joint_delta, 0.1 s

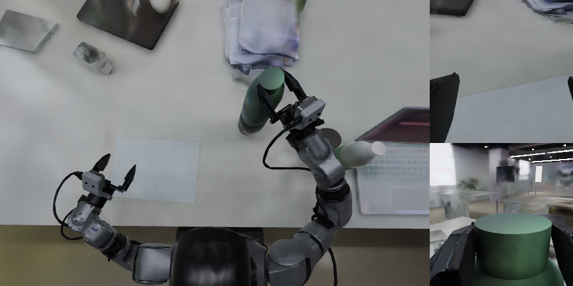R joints -48 -53 -1 -18 71 27 -1, 379 -104 378, 78 57 26, 58 -81 1, 55. L joints 1 27 62 -35 -11 54 -73, 231 285 159, 90 -36 -27, -36 -93 5, 80. Camera 146 7 850, 21 1 -98, 2 -100 -1

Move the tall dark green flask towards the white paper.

R471547548450529515501459
